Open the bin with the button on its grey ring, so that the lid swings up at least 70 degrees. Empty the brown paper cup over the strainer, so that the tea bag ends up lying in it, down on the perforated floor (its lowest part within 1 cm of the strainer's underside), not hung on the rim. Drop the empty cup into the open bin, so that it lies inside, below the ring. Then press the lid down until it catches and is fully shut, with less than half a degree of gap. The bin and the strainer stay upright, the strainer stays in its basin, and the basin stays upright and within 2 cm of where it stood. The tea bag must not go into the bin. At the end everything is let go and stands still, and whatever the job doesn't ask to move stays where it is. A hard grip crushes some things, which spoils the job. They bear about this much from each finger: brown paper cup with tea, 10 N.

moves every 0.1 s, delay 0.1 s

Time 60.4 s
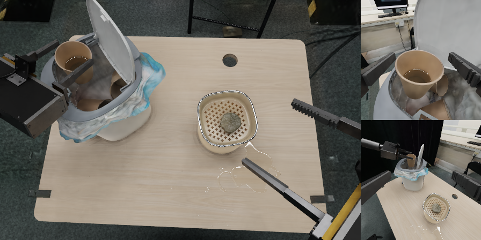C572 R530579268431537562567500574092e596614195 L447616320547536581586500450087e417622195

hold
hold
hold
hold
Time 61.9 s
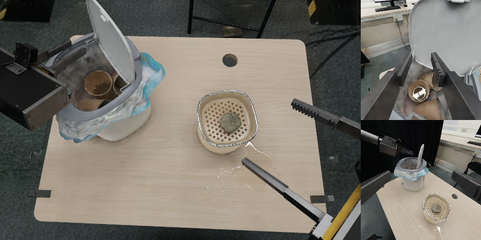C572 R530579268431537562567500574092e596614195 L451611320544544578587500450023e420616201

L508489500496500502484
L507489500496500502500
L508488500496500502500
L509488500496500502500
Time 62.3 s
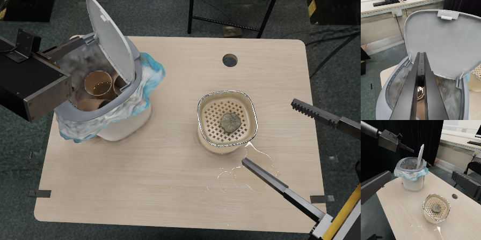C572 R530579268431537562567500574092e596614195 L454606319542551575587500451000e422610206

L508489500496500502500
L508489500496500503500
L508488500496500503500
L508489500495500502500
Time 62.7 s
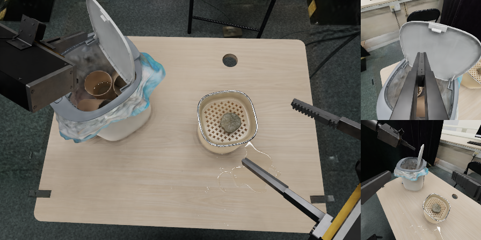C572 R530579268431537562567500574092e596614195 L458601319540557572587500451000e424603210

L507489500496500502500
L508489500496500502500
L509489499496500502500
L508488499496500503500
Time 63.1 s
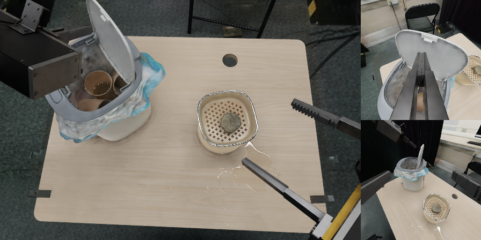C572 R530579268431537562567500574092e596614195 L461597319538563567587500451000e426594215

L508489500496499503500
L508490501496499502500
L509490502497500502500
L510490504498500501500
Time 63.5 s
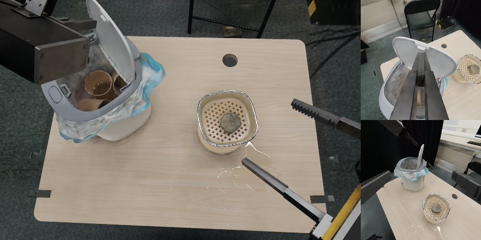C572 R530579268431537562567500574092e596614195 L465593319535569564587501452000e429586218

L510492504498500501500
L510495506
L510496508
L509500508
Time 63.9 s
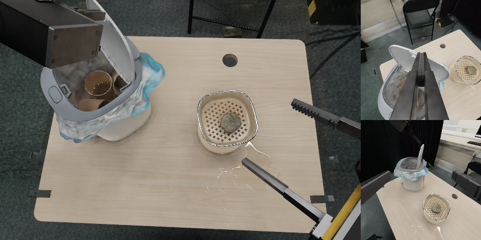C572 R530579268431537562567500574092e596614195 L469591321534571562587501451000e431579219

L509502509
L507506509
L505508509
L504509508
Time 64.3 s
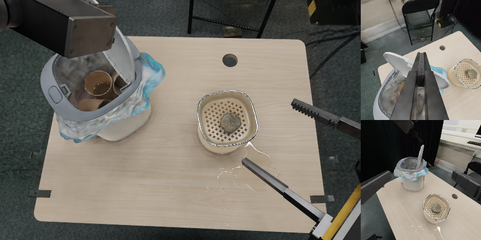C572 R530579268431537562567500574092e596614195 L472592325534571562588500452000e433576220

L504508508
L502508505
L500509502
L495508496
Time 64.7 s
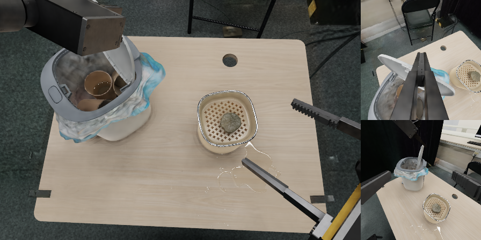C572 R530579268431537562567500574092e596614195 L474596327534571562588500452000e434576220

L491504492
L490505491
L491504492
L490504492
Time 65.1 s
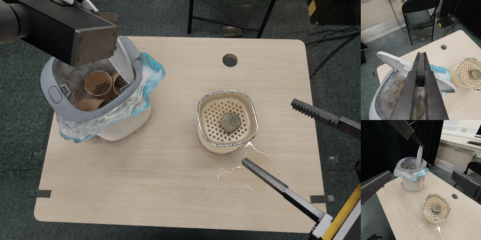C572 R530579268431537562567500574092e596614195 L471597325534570563587501451000e432581219

L489503491
L488504491
L489505492499501500500
L490505493e489507498
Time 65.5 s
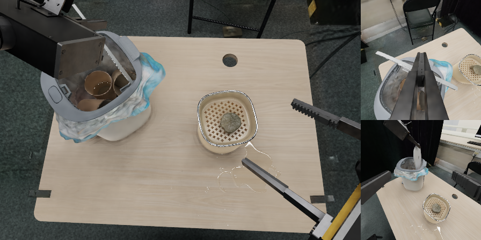C572 R530579268431537562567500574092e596614195 L467597322534570563587501451000e430585218

L490506493499502500500
L490507492
L491507493500502500500
L491507493
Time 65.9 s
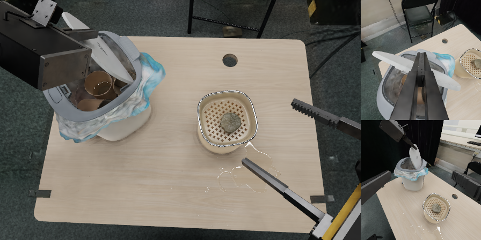C572 R530579268431537562567500574092e596614195 L462600318536571561586501449000e426589217

L491507492500502500500
L491509492
L491507493500502500500
L492507492
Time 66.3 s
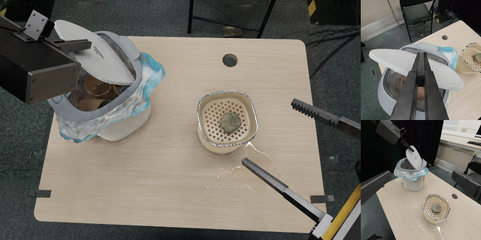C572 R530579268431537562567500574092e596614195 L458604315538571560584501446000e423593215

L493509491500502500500
L493509491
L493508492500502500500
L493508492
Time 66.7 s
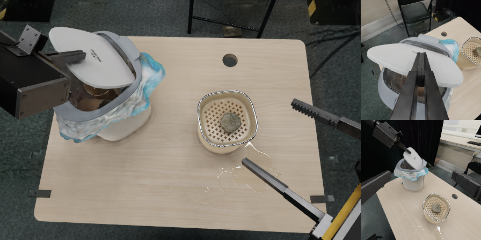C572 R530579268431537562567500574092e596614195 L455607312539571559583501444000e420597213

L493509492499501500500
L493510492499502500500
L493509492
L493510493
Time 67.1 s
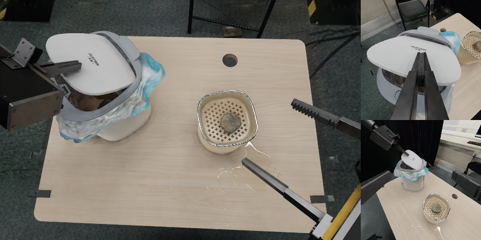C572 R530579268431537562567500574092e596614195 L452611308541571557581500442000e417601211

L493511494
L493511494
L494510495
L494510495
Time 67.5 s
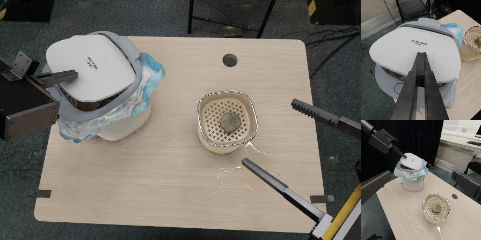C572 R530579268431537562567500574092e596614195 L450614306541571557581500441000e416605209

L493510495
L494510497
L496510499
L497510500
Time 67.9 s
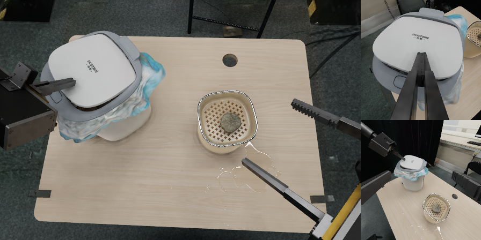C572 R530579268431537562567500574092e596614195 L447619304541571557581500441000e414608206

L497510500
L498508500
L499506500
L500505500
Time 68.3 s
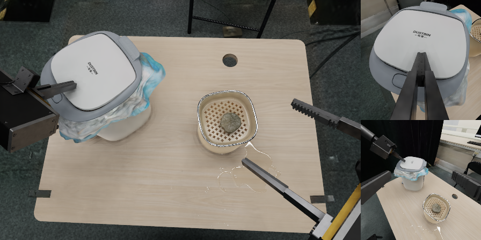C572 R530579268431537562567500574092e596614195 L446622304541571557581500441000e414610205

L500505500
L500503500
hold
L500494501
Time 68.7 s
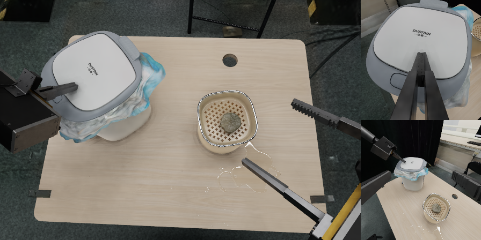C572 R530579268431537562567500574092e596614195 L446624304541571557581500441000e414611204

L501488502
L502486502
L502488502
L502488502500501500540
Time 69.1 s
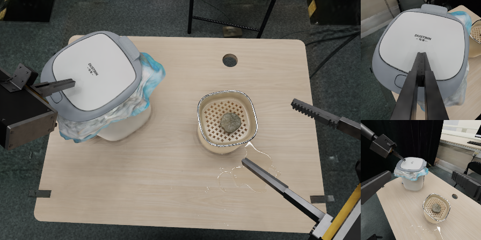C572 R530579268431537562567500574092e596614195 L446620305541571557581500442000e414608206

L502486502500501500540
L502485502501500500540
L502488501501500500540
L501494500500500500540
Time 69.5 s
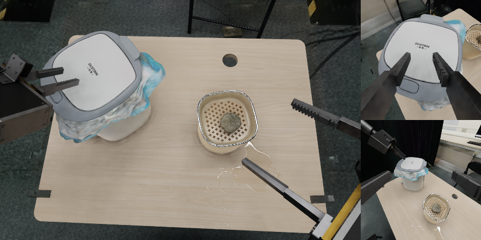C572 R530579268431537562567500574092e596614195 L447615305541571557581501441041e414605208

L500498500500500500540
L500500500500500500531
L500500500500500500518
L500500500500500500505
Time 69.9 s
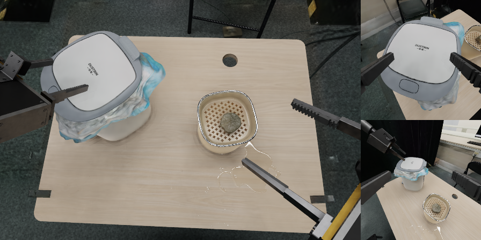C572 R530579268431537562567500574092e596614195 L447614305541571557581501441089e414605209

hold
hold
L496497495e498500499
L486489482499500499500e492503497
L477483467e486505493
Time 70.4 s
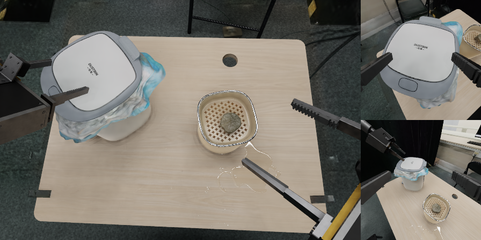C572 R530579268431537562567500574092e596614195 L446612303542571556580500440092e413605208

L471482459e483508491
L472486459e484507491
L481491473501500501500e490505494
L493497490e496502497
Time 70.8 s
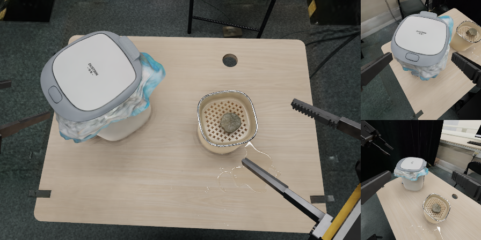C572 R530579268431537562567500574092e596614195 L434605288542571557580500441092e407607206

hold
hold
hold
hold
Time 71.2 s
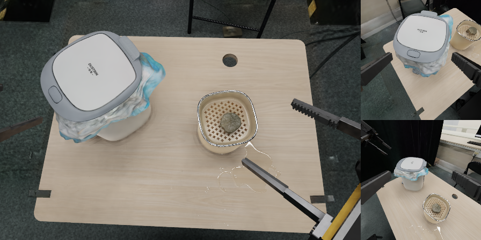C572 R530579268431537562567500574092e596614195 L433604287542571557580501441092e406607205

hold
hold
hold
hold
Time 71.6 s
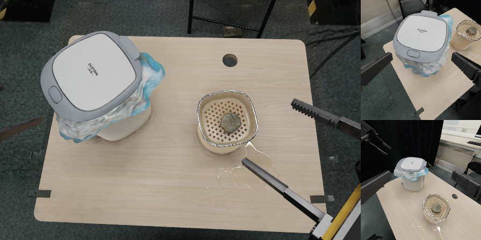C572 R530579268431537562567500574092e596614195 L433604287542571557580501441092e406607205

hold
hold
hold
hold
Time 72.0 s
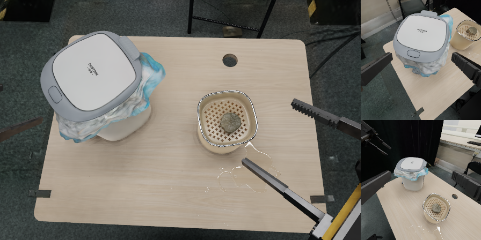C572 R530579268431537562567500574092e596614195 L433604287542571557580501441092e406607205

hold
hold
hold
hold
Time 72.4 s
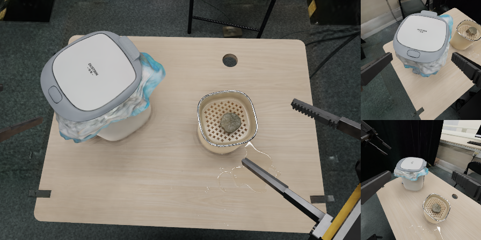C572 R530579268431537562567500574092e596614195 L433604287542571557580501441092e406607205

done
